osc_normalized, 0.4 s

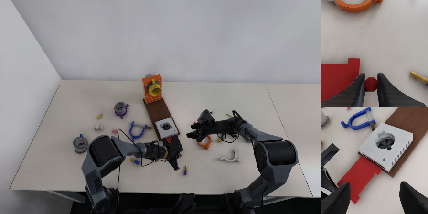R 303 -101 114, 17 76 -62, 85 -44 -30, 60. L 209 -40 37, 24 -59 -77, -93 -38 0, 14. Camera -117 41 929, 57 2 -82, 3 -100 0

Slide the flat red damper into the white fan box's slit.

[0.000, 0.000, 0.000, 0.000, 0.000, 0.000, -0.23, 0.017, 0.006, -0.001, 0.000, 0.000, 0.000, 1.00]
